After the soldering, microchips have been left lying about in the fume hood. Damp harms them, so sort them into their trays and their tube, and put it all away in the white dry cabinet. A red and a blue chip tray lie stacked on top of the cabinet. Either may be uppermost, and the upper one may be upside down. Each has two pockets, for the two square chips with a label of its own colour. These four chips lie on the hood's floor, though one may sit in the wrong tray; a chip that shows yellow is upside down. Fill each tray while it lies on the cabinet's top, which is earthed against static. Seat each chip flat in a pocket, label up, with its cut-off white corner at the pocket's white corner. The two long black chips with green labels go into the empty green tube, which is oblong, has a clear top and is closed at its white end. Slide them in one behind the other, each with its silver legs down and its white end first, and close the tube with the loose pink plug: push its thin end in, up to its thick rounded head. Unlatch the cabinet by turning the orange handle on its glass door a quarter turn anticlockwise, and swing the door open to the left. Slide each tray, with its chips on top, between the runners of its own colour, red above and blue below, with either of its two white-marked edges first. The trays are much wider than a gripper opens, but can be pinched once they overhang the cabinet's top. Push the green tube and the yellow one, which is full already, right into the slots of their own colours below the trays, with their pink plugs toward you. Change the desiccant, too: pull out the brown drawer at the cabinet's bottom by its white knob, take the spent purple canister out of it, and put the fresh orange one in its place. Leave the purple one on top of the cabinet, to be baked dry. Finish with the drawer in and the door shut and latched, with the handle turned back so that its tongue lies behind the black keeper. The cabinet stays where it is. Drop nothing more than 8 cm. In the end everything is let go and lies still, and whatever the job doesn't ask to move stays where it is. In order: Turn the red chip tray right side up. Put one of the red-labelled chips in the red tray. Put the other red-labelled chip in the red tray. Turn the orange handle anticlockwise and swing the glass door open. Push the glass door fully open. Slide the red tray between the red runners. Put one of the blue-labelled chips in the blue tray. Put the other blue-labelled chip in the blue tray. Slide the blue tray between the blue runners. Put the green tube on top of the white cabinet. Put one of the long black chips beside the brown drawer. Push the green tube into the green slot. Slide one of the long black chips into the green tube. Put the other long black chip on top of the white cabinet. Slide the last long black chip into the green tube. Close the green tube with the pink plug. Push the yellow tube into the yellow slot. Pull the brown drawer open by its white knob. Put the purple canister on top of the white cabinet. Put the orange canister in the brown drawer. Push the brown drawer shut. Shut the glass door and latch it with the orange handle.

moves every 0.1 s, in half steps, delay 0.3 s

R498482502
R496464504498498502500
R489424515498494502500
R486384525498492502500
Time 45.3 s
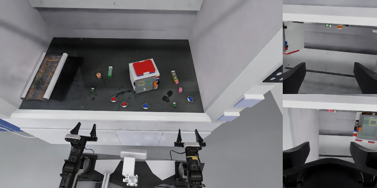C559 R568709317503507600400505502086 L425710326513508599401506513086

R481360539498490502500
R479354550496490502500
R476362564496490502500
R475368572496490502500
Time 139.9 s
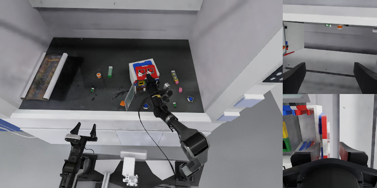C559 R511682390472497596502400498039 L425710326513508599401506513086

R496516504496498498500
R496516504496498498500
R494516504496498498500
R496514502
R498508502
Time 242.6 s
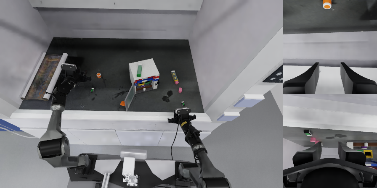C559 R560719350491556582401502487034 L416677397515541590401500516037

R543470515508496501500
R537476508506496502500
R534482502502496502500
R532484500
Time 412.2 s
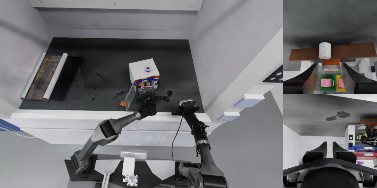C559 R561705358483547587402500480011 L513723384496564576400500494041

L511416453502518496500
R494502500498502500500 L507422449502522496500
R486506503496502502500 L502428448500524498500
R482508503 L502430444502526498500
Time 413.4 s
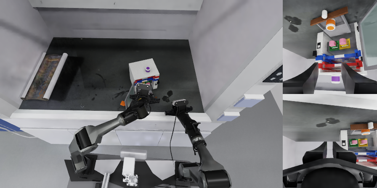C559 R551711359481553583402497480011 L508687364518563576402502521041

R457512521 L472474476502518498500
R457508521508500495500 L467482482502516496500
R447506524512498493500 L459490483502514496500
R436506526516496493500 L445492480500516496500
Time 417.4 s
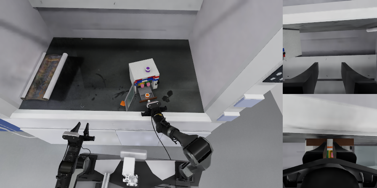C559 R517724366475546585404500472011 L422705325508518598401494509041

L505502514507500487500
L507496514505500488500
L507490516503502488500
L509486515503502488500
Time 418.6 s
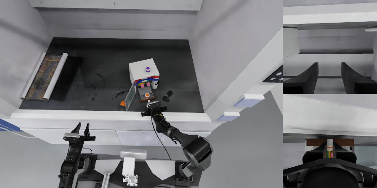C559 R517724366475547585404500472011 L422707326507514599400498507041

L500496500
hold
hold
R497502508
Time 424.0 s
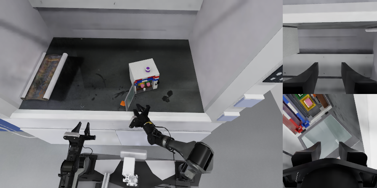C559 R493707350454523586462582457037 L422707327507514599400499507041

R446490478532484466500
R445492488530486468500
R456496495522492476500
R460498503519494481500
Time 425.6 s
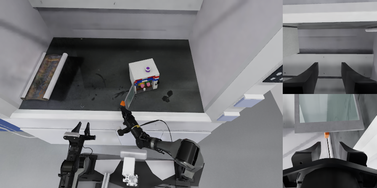C559 R474706347447515583507599487037 L422707327507514599400499507041

R494496500
R494496498
R496496498
hold
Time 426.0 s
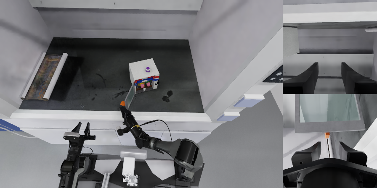C559 R473706347447514584507599487037 L422707327507514599400499507041

hold
hold
hold
R497500508502502500500
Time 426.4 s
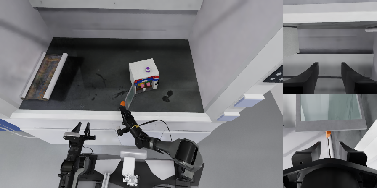C559 R473705347447514584506599488037 L422707327507514599400499507041

R495500518504504502500
R493498539510510505500
R492498555515518507500
R502494556515520509491
R513490549513522511491
R544492523509522507489
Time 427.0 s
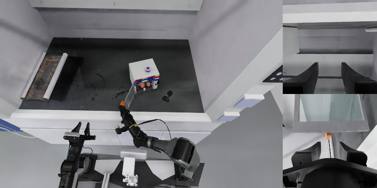C559 R471706351451509586505600492037 L422707327507514599400499507041

R568494499504520506493
R587498486500516502500
R597500483496514500500
R573494489496510502500
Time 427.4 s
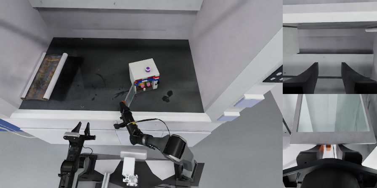C559 R474706356460503592501600498023 L422707327507514599400499507041

R576494497498506504500
R584496500498504502500
R570498501
R569498507500504502500
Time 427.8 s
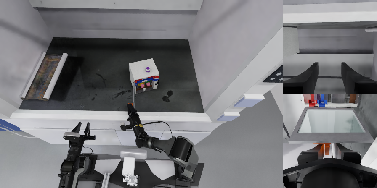C559 R486706354465505594502600496023 L422707327507514599400499507041

R573500513500504502500
R561502512
R563502520500506500500
R570502527500508500500
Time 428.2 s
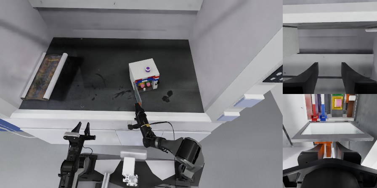C559 R498706356468505595502600495023 L422707327507514599400499507041

R558502522498508500500
R558504530498508500500
R561506538498508500500
R552508533498506502500
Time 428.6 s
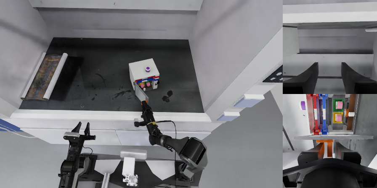C559 R508705360473504596501600496023 L422707327507514599400499507041

R549508541500506502500
R550508551502506502500
R539510543
R534506552502500502500
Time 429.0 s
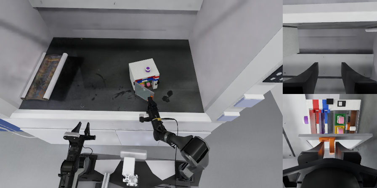C559 R516704366477502597500600498023 L422707327507514599400499507041

R532500564502496502500
R526500554
R520502555500494502500
R516502555500494502500
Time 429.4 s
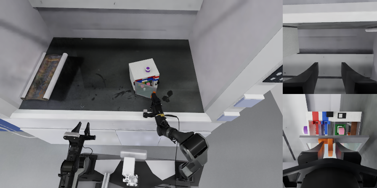C559 R522705375478500598500600500023 L422707327507514599400499507041

R516502555500494502500
R513500549
R511500541
R510498533498498504500
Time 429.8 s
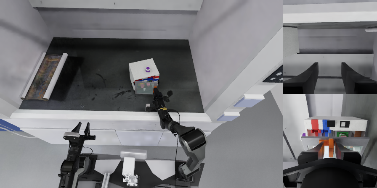C559 R524705384474499597501600501023 L422707327507514599400499507041

R510498527
R511498517
R509496515
R509496517
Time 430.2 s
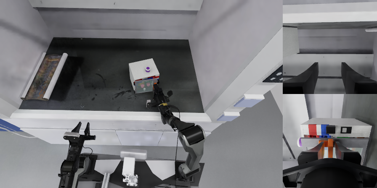C559 R524705390472499596501600501023 L422707327507514599400499507041

R511494519
R511494515498502504500
R511494513
R511494513
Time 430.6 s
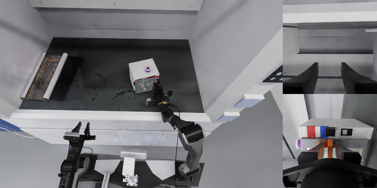C559 R524705392471499596501600501023 L422707327507514599400499507041

R511494511
R513494507
R512494505
R512494505
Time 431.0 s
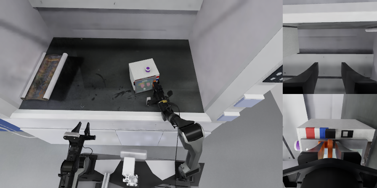C559 R524705394471500596501600501023 L422707327507514599400499507041

R512494505
R512494505
R512494505
R512494505
R510494505
R508496505
R504498506498502504495
R502500504498502504495
R502500504498502504490
R504502504498502504491
R504502504498502504493
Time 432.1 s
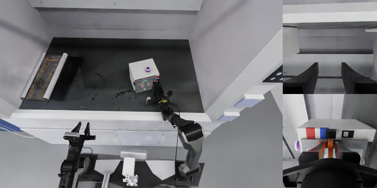C559 R524705394471499596501600501019 L422707327507514599400499507041

R504500504498502504494
R504498504498502504495
R504498504498502502495
R504498504498502502495
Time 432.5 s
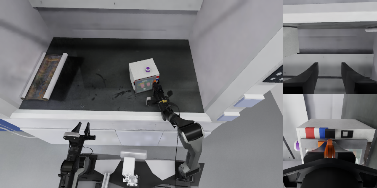C559 R524705394471499596500600501009 L422707327507514599400499507041

R504498504494502522505
R504498504487500545500
R504498504474498584500
R504498504466496613500
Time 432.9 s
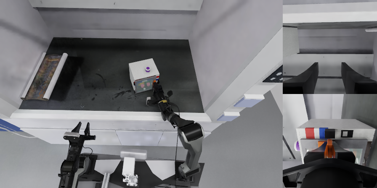C559 R524705394471499596499600500009 L422707327507514599400499507041

R504498504461496631500
R504498504459496637500
R502500504457494639500
R502500504457494639500
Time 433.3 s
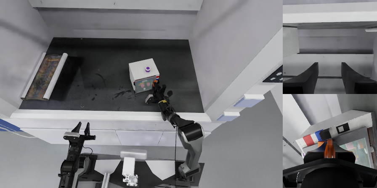C559 R524705394471499596450585486009 L422707327507514599400499507041

R502500504464496617500
R502502504470496594500
R502502504482498555500
R500502504490500529500
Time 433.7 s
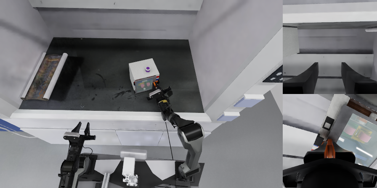C559 R524705394471499596407525472009 L422707327507514599400499507041

R500502504495502510500
R500502504496502504500
R502502504
R502502504496502504500
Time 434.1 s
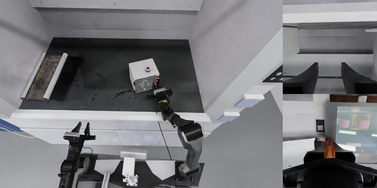C559 R524705394471499596404502471009 L422707327507514599400499507041

R502500504496502504500
R502502504
R502502504496502504516
R500502504496502504516
R504502504496502504509
R513500507496504504500
R513500507496504504500
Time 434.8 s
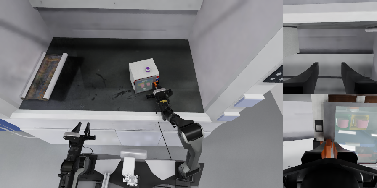C559 R523705394470499595405501470023 L422707327507514599400499507041

R513500507496504504500
R514502499496504502500
R517502491
R524504470
R529504450
R546496437500504504527
R556486436504504504527
R547482455504504506514
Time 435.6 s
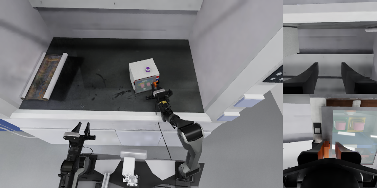C559 R524708390470502595405501470023 L422707327507514599400499507041

R548484465504504504511
R548486471502504504510
R550490471502504504505
R544492475
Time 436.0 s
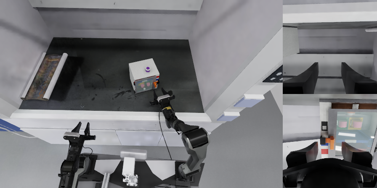C559 R530707382470502595405501470055 L422707327507514599400499507041

R537492477
R531492482
R527494484
R527496486
